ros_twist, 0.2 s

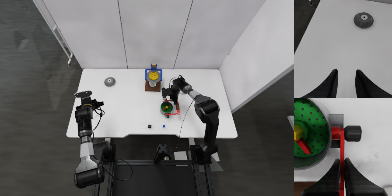R 365 -130 69, -1 6 -100, 100 8 -1, 5. L 239 371 250, 65 18 -74, 26 -97 -1, 22. Camera -151 46 1043, 47 0 -88, 2 -100 1

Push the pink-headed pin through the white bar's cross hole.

right_twist: {linear: {x: 0.000, y: 0.000, z: 0.000}, angular: {x: 0.00, y: 0.00, z: 0.00}}
right_gripper: {position: 0.000}
left_twist: {linear: {x: 0.000, y: 0.002, z: 0.001}, angular: {x: 0.02, y: 0.00, z: 0.00}}
left_gripper: {position: 0.023}
